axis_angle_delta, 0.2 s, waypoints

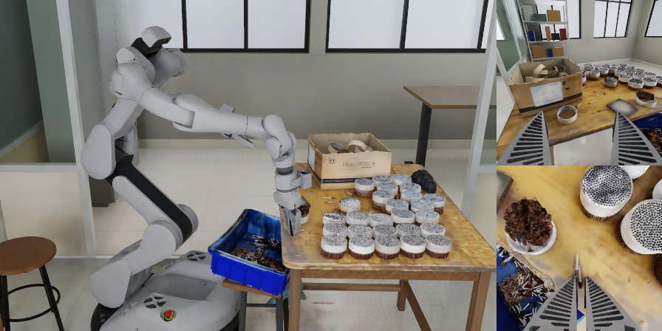R 626 -180 16, 11 14 -98, 82 -57 1, 13. L 336 269 183, 93 2 -38, 2 -100 -1, 119. Camera 1021 -1732 843, -32 88 -34, 94 34 0

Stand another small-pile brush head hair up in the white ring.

right position: -0.1 0.0 -0.1; rotation: 0.22 0.95 0.20 0.1; gripper: 0.8
